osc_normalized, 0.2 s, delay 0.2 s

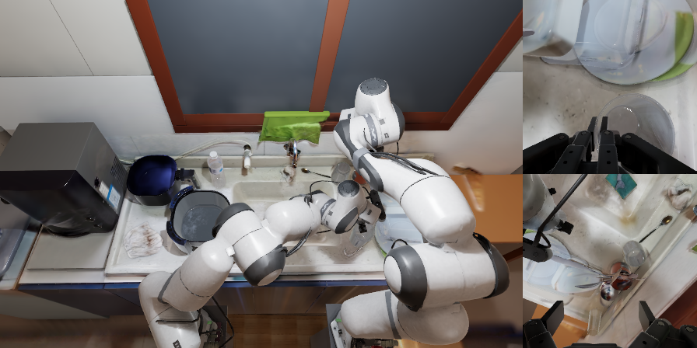R 539 -339 397, 13 -23 -97, 87 49 0, 88. L 374 -378 105, 3 -39 -92, -100 -8 0, 8. Camera -124 42 1277, 54 0 -84, -1 -100 0

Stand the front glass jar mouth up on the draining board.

[-0.005, 0.004, -0.001, 0.000, 0.000, 0.000, -1.00, -0.002, 0.000, 0.005, -0.003, -0.003, 0.000, 0.28]
